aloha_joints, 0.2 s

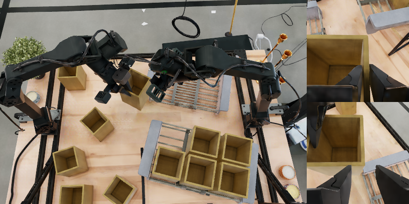R joints -3 107 124 -70 16 22, 77 -14 334, 33 53 -78, 86 -51 1, 25. L joints 20 94 99 -67 29 43, 39 77 297, -34 -55 -77, -86 52 1, 6. Camera -288 1 1034, 36 -1 -93, -4 -100 0
[0.351, 1.637, 1.724, -1.174, 0.511, 0.746, 0.08, -0.048, 1.875, 2.163, -1.227, 0.286, 0.386, 0.32]

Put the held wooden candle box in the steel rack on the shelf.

[0.351, 1.637, 1.724, -1.174, 0.511, 0.746, 0.00, -0.093, 1.983, 2.252, -1.194, 0.257, 0.357, 0.33]
